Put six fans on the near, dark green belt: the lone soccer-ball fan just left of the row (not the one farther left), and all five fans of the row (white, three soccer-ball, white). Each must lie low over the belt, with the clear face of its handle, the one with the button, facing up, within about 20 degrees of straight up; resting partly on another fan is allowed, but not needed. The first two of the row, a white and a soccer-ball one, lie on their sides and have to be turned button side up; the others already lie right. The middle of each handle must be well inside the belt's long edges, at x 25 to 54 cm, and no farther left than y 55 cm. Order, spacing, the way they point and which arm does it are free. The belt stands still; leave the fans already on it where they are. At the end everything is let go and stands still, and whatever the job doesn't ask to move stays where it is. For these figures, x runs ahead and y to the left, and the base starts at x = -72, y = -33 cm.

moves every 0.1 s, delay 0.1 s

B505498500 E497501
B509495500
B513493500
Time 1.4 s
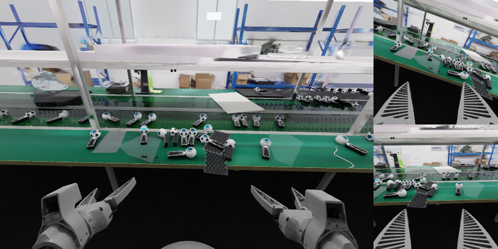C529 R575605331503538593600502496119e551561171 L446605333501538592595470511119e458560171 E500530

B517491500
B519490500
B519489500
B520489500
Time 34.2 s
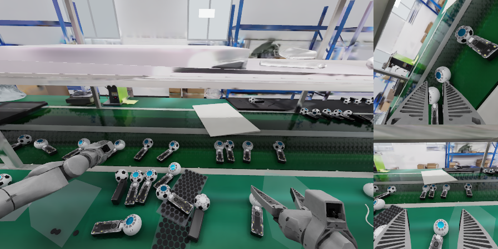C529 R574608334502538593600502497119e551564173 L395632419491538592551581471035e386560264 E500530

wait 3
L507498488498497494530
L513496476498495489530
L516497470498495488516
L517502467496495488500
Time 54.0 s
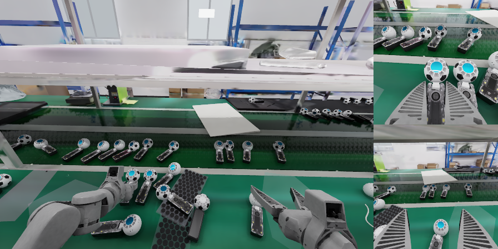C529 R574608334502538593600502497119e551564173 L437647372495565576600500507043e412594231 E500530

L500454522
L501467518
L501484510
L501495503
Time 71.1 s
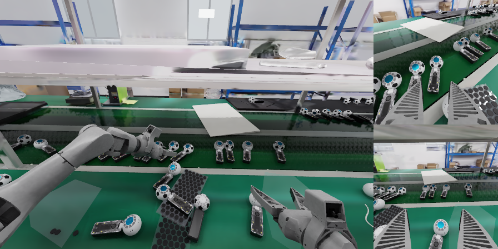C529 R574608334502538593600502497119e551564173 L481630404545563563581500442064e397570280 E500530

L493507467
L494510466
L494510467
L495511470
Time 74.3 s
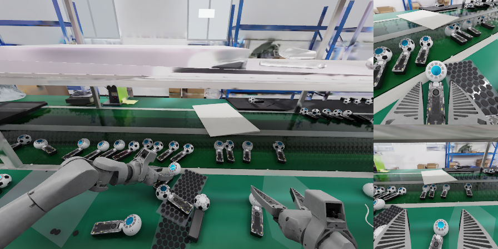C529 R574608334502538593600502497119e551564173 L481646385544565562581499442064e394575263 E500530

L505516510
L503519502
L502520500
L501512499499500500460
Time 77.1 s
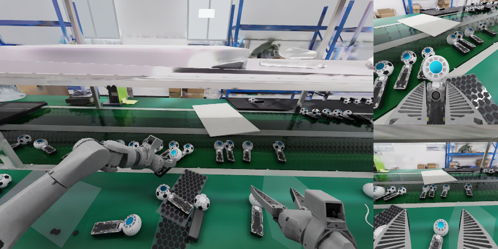C529 R573608334502538593600502497119e551564173 L485636394544564562582499443045e400578275 E500530

L526499525500497499490
L524497527500496499490
L524498527500496500490
L526498526
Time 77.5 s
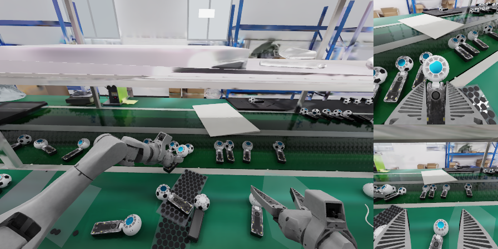C529 R574608334502538593600502497119e551564173 L495636404542565564584498446045e410581284 E500530

L526497526501497500490
L525497527501495500490
L527498525500495500490
L527499525500496500490e528495524
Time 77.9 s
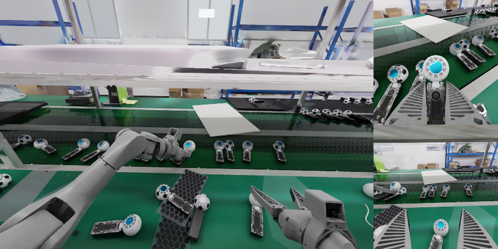C529 R574608334502538593600502497119e551564173 L505636414538565566587498451045e421582293 E500530

L527499525501496500490e527493524
L526497526501496500490
L527500525500496500490
L526503525501495500490
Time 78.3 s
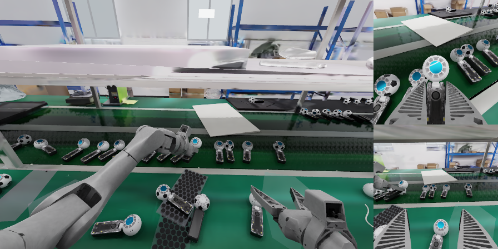C529 R574608334502538593600502497119e551564173 L515638423534565568590499456045e432579301 E500530

L526509523501497500490
L525514521
L520519518500499500490
L517522516
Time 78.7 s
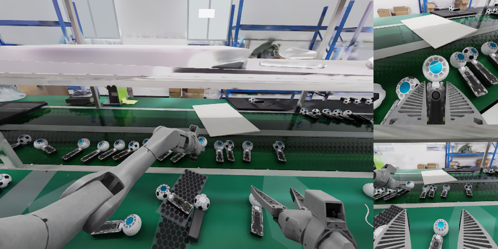C529 R574608334502538593600502497119e551564173 L523644431532565569591499459045e443576308 E500530

L513521511
L509517508
L506514506
L504513505
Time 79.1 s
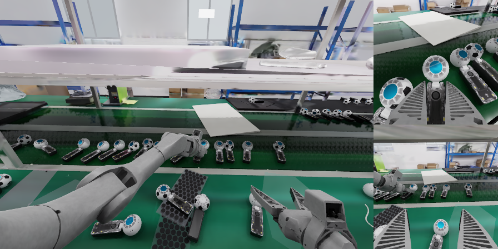C529 R574608334502538593600502497119e551564173 L527652434532565569591499460045e449573310 E500530

L502506503501500500514
L501501502501500500511
L499486497501500500511
L497473493
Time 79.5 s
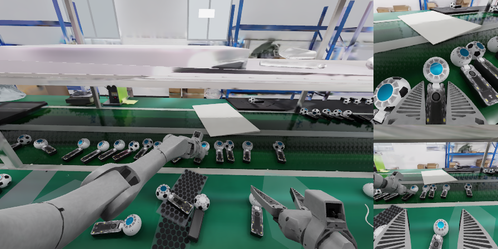C529 R574608334502538593600502497119e551564173 L528651435532564570591499459054e449573310 E500530

L491468482
L487467473
L485469467
L485469465e486522477
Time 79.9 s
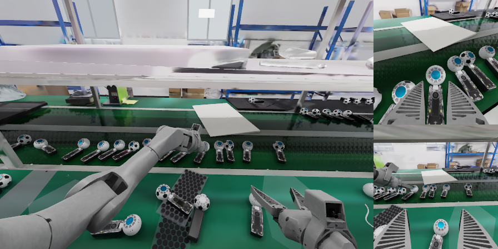C529 R574608334502538593600502497119e551564173 L524635427532563570592498460054e442579305 E500530

L485468465e491520479
L487468465
L495483477
L500498491
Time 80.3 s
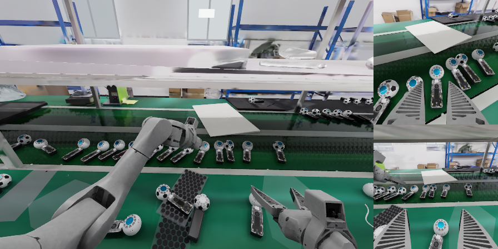C529 R574608334502538593600502497119e551564173 L518623416532564570592499460054e438585299 E500530

L501503497
L501502498
L501502498
L501502498
L501501498
hold
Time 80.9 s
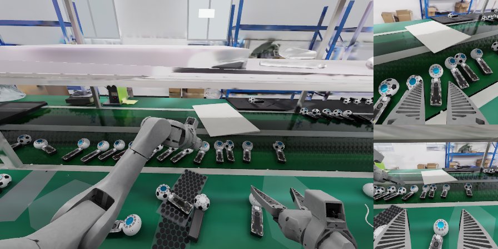C529 R574608334502538593600502497119e551564173 L518624415532564570592499460054e438585298 E500530

hold
hold
hold
hold
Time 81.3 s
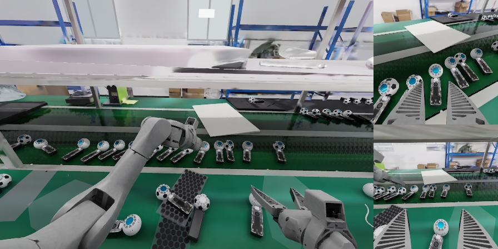C529 R574608334502538593600502497119e551564173 L518624415532564570592499460054e438585298 E500530

hold
hold
hold
hold
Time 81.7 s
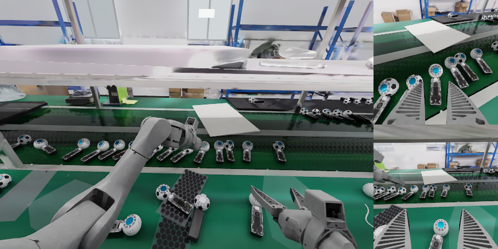C529 R574608334502538593600502497119e551564173 L518624415532564570592499460054e438585298 E500530

hold
hold
hold
hold
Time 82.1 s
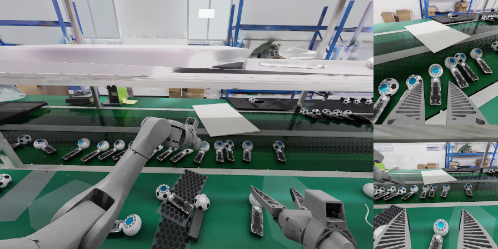C529 R574608334502538593600502497119e551564173 L518624415532564570591499460054e438585298 E500530

done
